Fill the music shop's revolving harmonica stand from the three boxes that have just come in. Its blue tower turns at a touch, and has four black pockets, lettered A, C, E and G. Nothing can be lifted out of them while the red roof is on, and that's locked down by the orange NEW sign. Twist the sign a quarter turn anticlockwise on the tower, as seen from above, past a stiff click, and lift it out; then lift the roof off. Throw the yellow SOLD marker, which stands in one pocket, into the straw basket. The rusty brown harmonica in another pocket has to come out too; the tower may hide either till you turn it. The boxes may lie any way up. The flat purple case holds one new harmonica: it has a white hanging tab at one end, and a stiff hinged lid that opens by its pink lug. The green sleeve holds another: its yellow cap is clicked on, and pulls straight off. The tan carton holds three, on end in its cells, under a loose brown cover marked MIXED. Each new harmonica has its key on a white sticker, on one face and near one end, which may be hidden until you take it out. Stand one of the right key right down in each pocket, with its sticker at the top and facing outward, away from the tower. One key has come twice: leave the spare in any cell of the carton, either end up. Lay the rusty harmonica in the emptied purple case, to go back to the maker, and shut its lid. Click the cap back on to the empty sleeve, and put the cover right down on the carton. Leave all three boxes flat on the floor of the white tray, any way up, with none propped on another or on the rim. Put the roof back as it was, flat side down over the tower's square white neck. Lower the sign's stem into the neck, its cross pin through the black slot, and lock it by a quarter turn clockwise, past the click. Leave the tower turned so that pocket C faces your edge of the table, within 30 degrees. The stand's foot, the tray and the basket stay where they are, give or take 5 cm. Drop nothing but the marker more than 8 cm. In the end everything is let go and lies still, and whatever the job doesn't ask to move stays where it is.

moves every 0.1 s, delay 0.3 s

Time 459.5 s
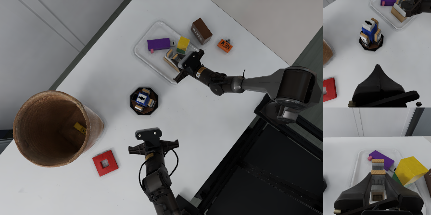C587 R514712312434549557566501575026 L493688233491585553599501514000

R499469499
R499468499
R498476500
R498483500
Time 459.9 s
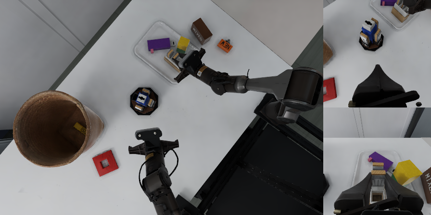C587 R515708312435551557566500575026 L493688233491585553599501514000

R498489499
R498490499
R498490499
R498490499
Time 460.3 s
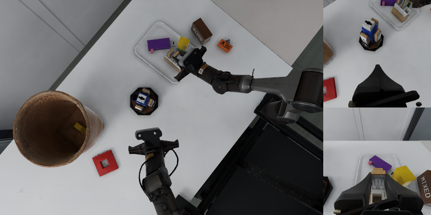C587 R515703312435551557566500575026 L493688233491585553599501514000

R498489499
R498489500
R498489500
R498490499
R498490499
R498489499
R498489499
R498479499 L498498501504494498540
R498468499 L496495502507487496540
R495466490494500507490 L495493503511482494530
R491469480488500511490 L495491503513479493510
R488475470483499515490 L495490502513480492500
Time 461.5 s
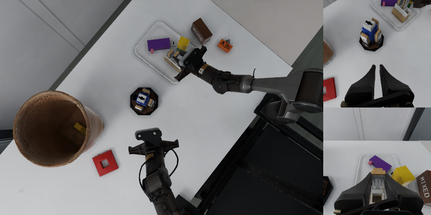C587 R515702312435551557566500575026 L492688233490584554599501516022

R486477465480499516490 L495490501514480492500
R486478463479500518490 L495489501514481492500
R486478463479500518490 L495489500515482492500
R486477463479500518490 L495488500515482491500
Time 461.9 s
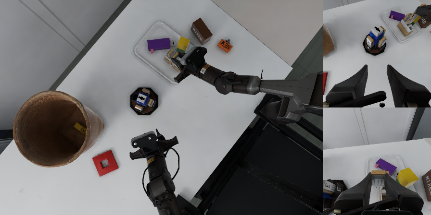C587 R513694306431551551566515574026 L491686234484577561592490537042

R488478464479499517490 L495488500515483491500
R489479464479499517490 L496487499516483490500
R489480463479499517490 L497487498516484490500
R489480463479499517490 L497486497517485490500
